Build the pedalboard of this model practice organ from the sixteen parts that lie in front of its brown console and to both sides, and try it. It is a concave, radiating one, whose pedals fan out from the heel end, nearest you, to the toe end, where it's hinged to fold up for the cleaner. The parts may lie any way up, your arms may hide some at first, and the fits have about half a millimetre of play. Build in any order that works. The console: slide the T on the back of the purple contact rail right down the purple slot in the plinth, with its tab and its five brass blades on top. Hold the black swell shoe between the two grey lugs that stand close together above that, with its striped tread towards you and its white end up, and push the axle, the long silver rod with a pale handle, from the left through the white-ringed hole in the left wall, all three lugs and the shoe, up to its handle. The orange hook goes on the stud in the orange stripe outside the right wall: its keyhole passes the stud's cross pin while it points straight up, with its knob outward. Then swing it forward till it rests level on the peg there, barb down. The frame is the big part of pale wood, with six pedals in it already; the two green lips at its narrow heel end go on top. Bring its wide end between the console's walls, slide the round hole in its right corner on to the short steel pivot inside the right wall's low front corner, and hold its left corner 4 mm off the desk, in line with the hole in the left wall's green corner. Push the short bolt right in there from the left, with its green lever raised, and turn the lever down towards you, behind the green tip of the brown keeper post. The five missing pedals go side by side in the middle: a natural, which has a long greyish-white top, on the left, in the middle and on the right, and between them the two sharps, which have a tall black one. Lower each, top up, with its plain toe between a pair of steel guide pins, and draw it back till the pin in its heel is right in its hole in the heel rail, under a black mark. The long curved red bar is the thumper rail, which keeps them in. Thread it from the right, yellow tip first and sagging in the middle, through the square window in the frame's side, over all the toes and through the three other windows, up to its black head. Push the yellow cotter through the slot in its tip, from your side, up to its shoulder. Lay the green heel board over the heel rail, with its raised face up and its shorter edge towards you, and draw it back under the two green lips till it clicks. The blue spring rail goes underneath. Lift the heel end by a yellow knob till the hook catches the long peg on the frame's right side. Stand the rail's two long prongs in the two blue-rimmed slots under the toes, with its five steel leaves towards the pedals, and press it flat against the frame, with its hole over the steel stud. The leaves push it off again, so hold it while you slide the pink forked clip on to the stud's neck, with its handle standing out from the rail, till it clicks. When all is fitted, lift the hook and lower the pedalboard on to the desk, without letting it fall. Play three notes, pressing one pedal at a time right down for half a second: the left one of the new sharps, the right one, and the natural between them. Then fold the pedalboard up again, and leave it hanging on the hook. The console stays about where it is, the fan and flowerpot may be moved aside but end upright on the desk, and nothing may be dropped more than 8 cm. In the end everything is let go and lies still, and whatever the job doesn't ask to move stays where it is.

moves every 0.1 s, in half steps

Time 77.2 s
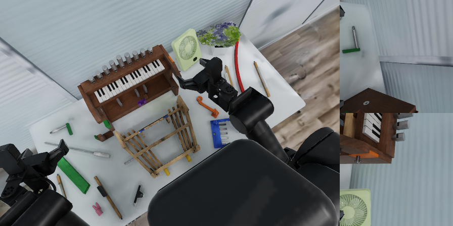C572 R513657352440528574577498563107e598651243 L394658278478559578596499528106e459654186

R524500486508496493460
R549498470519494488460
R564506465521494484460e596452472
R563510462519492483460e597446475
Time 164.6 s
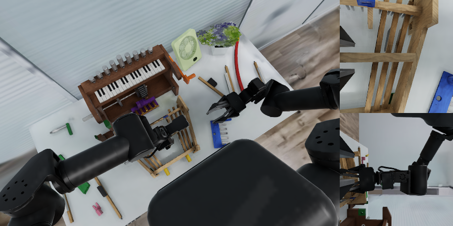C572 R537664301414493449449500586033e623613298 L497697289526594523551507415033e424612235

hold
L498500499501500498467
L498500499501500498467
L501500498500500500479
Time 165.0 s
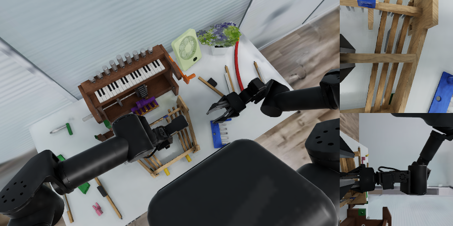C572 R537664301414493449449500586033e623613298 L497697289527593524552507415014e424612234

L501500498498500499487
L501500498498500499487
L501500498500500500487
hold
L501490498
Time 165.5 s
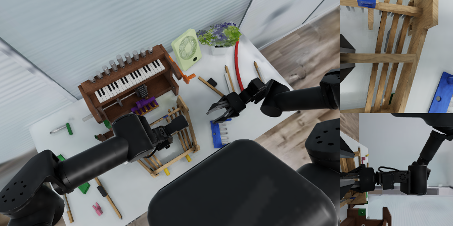C572 R537664301414493449449500586033e623613298 L497697289526594523552507415014e424612234

L501478498
L502480501
L500486509
L501492507
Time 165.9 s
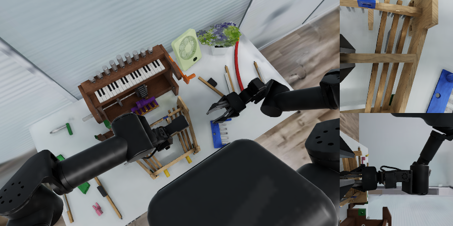C572 R537664301414493449449500586033e623613298 L497696288526594523551506414014e424612234

L501494507
L501494507
L501494505
L501494505
L501494505
L501494505
L501494505
L501494505
L501496505
L501498503
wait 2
L504476498506500494490
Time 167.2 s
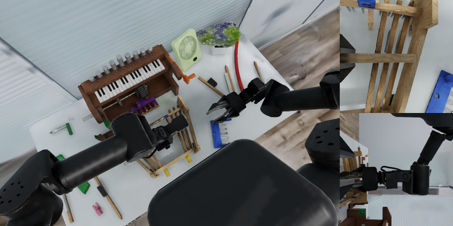C572 R537664301414493449449500586033e623613298 L497694289527593524552507415014e423611233

L508452493511500488490
L509444489514500480490
L508446486515500474490
L504448484516500472490
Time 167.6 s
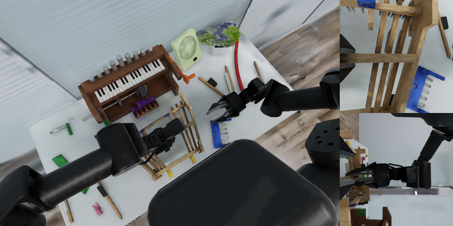C572 R537664301414493449449500586033e623613298 L500683287542585533552508415014e415609223

L503448483516500472490
L504448481514502471490
L504448481515502469490
L502450480516500468490e480508410
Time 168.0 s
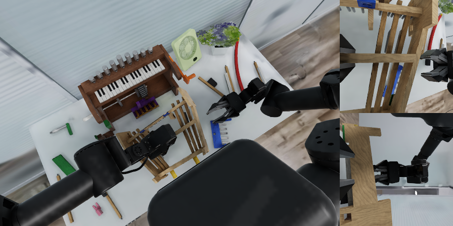C572 R537664301414493449449500586033e623613298 L501671285559568543553507415014e409607208

L502454480516500468490e489512411
L502456480515500465490
L501456482515500465490
R477498487 L496462486514500467490
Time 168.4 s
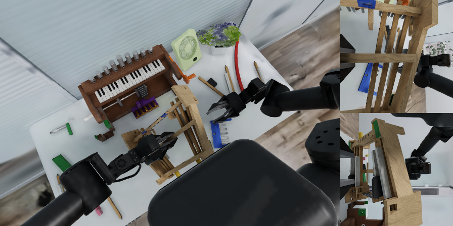C572 R536664301414493449449500586033e623613299 L502660282574545550553505416014e407609193

R455496474 L495462488516500468490
R446492465 L497466489517500466490
R446492465 L497470489515500465490
R446492465 L495478488515500465490
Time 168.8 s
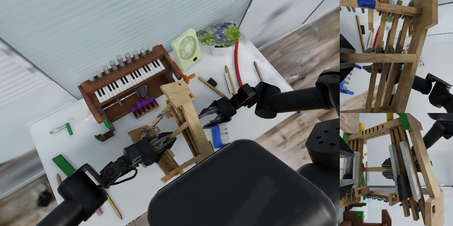C572 R526664295414494450449500586033e621614299 L501651281582518554554504416014e409612186

R446490465 L494480490517500466490
R445490467 L498486492517502466490
R445490467 L499488493517502466490
R449490469 L499494493513502468490e534556501
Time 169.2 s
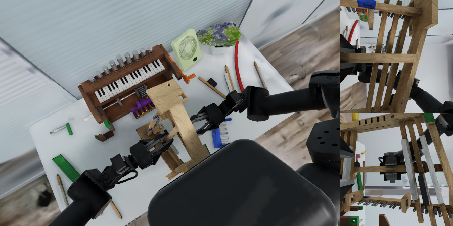C572 R515663288414494450449500586033e618616300 L499647279584491553554502416014e413620186

R456490473 L499500493511502472490e535554499
R466490478 L499500495509498475490
R480492486 L502502497505500487490
R484494488e497512494 L501500498504500489490
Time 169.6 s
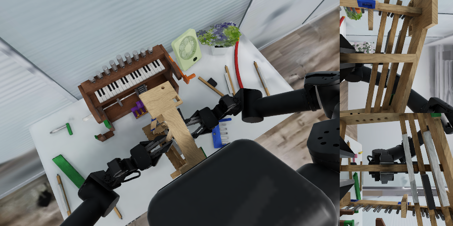C572 R509662285414494449449500586033e616618301 L499648278582477552554500416014e418627187

R481496489e497512494 L498496499507500488490
R482494487 L502500497507502488490
R485496489 L502500497504500489490
R487496490 L501500498503500490490
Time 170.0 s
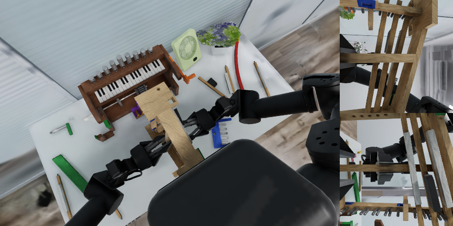C572 R506662283414493449449500586033e616620300 L498648278580470551553500416014e421631188

R487496490 L499500497505500491490
R487494490 L501498498505500491490
R487494490 L501498498502502492490
R491496495
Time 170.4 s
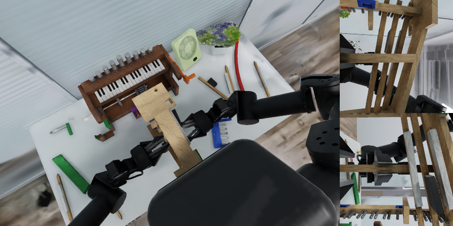C572 R504662282414493449449500586033e615620300 L498648278579465550553499415014e423633189

R497496498
R498496499 L502498497
R498496499 L502498497
hold
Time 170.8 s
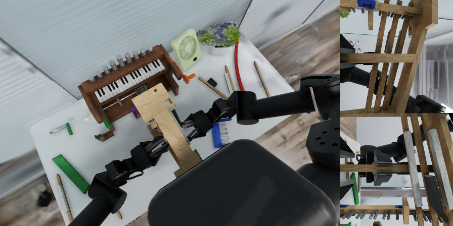C572 R504661281414493449449500586033e615620300 L498648278579464550553499415014e423633189

hold
hold
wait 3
R485500489497498501500
R472500480
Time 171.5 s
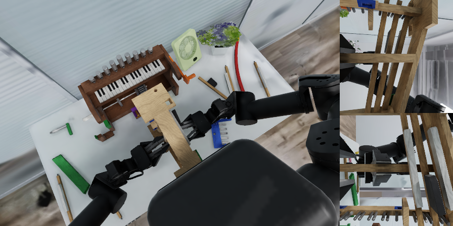C572 R502661280414493449449500586033e614621300 L498648278579464550553499415014e423633189

R471500479
R479500484497500501500
R484498488
R486500488
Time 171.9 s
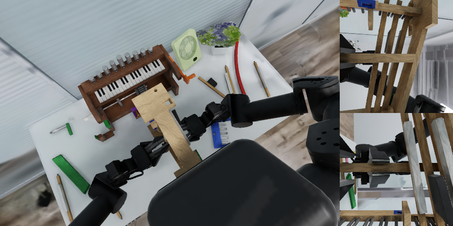C572 R498661278414492449449501586033e612623300 L498648278579464550553499415014e423633189

R488500489
R487498490
R487498490
R487498490
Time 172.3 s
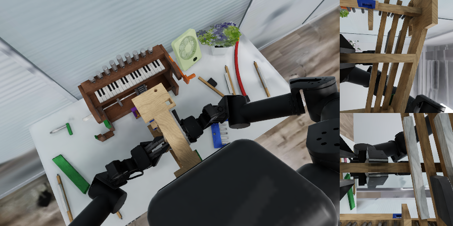C572 R495661276414492449449501586033e610624300 L498648278579464550553499415014e423633189

R492500493
R498500496
hold
hold
hold
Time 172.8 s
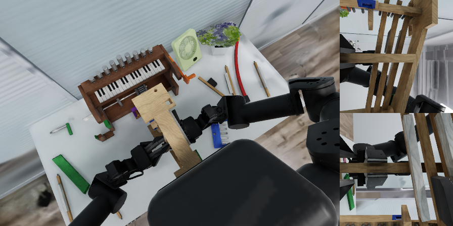C572 R494661275414492449449501586033e610625300 L498648278579464550553499415014e423633189

R501500498500500500467
R500500500500500500467
R500500500500500500480
R500500500500500500486
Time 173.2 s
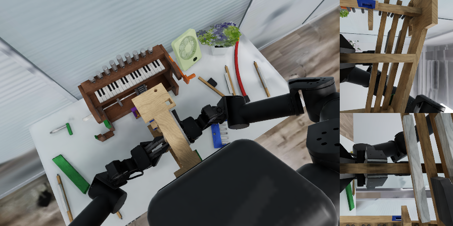C572 R494661275415492449448501586014e610625300 L498648278579464550553499415014e423633189

R500500500500500500486
R500500500500500500486
L500500500500500500516
L501500498500500500516
L501502498500500500513
R499494502 L500506500
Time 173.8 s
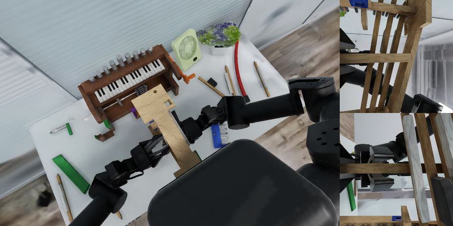C572 R494662275415492449448502586014e610625300 L498646278579463549553500415028e423633189

R499494502 L500508500
R499496502 L500510500
R499496502 L500510500
L500510500
L500510500
L500510500
L500508500
L500508500
L500508500
L500508500
L500508500
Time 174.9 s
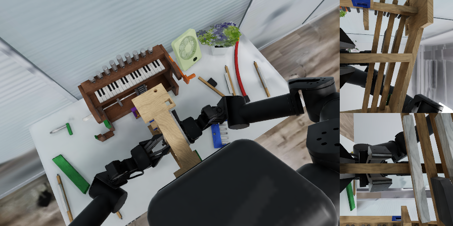C572 R494661275415492449448501586014e610625300 L498647278579463549553500415028e423633189

L501506498
L501506498
L500504500
L500504500
L500504500
L500504500
L500504500
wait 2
L480510486
L463518476
L454526472
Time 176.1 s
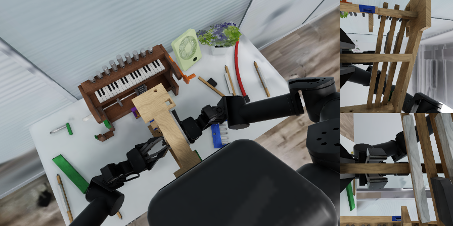C572 R494661275415492449448501586014e610625300 L493649275579463549553500415028e423633187

L457524471
L456524473
L456524473
L447526479495492501500
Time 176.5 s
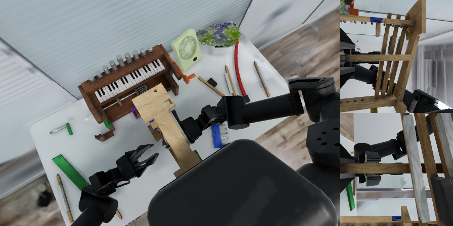C572 R494661275415492449448501586014e610624300 L484653270578463550553499416028e422631184

L442528485491486504500
R503508502508500486490 L436528491488482505500
R505516503516498472490 L434526499486478504500e497488461
R510518506522498466490 L434524504486474504500e498488462
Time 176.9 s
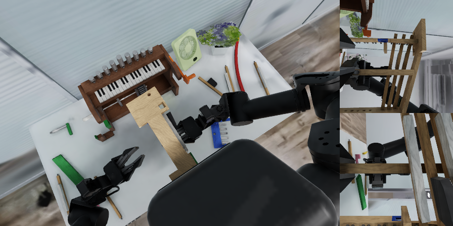C572 R495664275415507448448502586014e613619302 L471659269571471564565494424028e420628177

R510520506522498466490 L435526505486472504500
R509524508521498468490 L438526504486474504500
R507528508521500468490 L436524507486474504500
R507524508522500466490 L436526507484474504500
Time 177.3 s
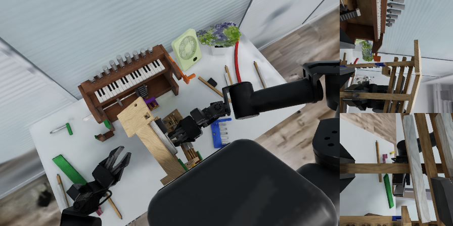C572 R496670277420536451449503586014e616611306 L457664271557480579579489440028e419625172

R508520507522498466490 L433526508484474504500
R506516510522498469490 L436524507485474505500
R502516513522498469490 L437524510484472504500
R498522515522498469490 L439522509485474503500
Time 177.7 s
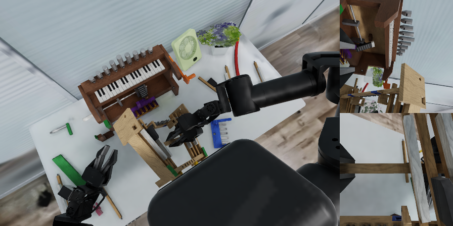C572 R498675279434562458448503586014e613608309 L443670273540492591590485459028e417621169

R497524514521498471490e460514518 L439522509486474504500
R496530516521498468490e450520520 L438524513485472505500
R494534515521500468490 L439522514484472504500
R492538518522498469490 L439520514486474504500
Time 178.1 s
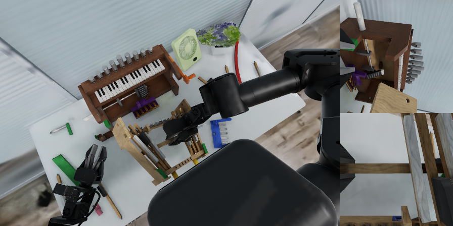C572 R498683281452582469448502586014e601611314 L430675276520504598597485480028e416618167

R491540520521498468490 L439520514486474504500e500494491
R491546525521500468490 L438522515485472505500e500496491
R490548526521498468490 L439522514485472505500
R489550528522498466490 L441524515486474504500
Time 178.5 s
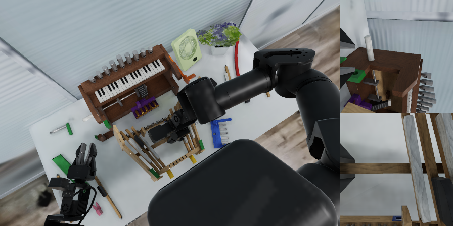C572 R497691285470593479448502585014e585615317 L418680278502514599599487500028e416617166

R487550532522500466490 L440522516486474504500
R487546527518500473490 L440520521486474504500
R490544526515500478490 L441520522486474504500
R499538518510500487490 L443520523488474505500
